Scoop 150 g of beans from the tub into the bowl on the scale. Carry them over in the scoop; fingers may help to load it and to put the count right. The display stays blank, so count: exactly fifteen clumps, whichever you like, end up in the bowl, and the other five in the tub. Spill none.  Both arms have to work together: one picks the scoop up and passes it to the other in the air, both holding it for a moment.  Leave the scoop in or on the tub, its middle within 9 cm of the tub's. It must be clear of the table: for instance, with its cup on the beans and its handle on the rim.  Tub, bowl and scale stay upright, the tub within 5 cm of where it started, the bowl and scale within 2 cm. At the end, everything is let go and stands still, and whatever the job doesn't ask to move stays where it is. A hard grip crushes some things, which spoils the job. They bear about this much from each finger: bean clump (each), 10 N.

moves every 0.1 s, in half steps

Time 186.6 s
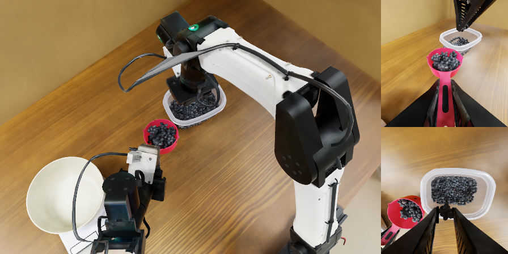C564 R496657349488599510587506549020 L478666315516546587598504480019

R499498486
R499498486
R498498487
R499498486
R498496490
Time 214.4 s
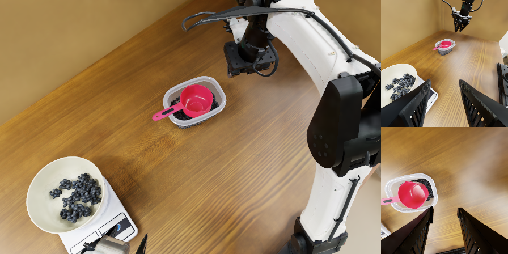C564 R527647363486598511595511528039 L474634269524540588596503472051

hold
hold
hold
hold
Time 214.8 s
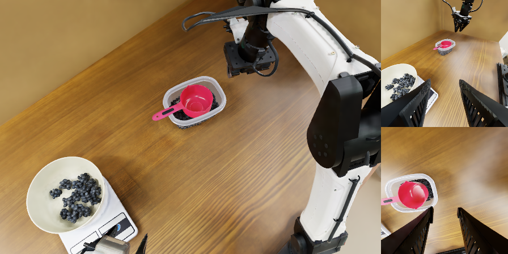C564 R527647363486598511595511528039 L474634269524540588596503472051

hold
hold
hold
hold
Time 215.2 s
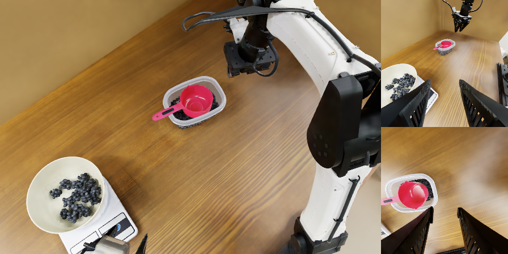C564 R527647363486598511595511528039 L474634269524540588596503472051

hold
hold
hold
hold
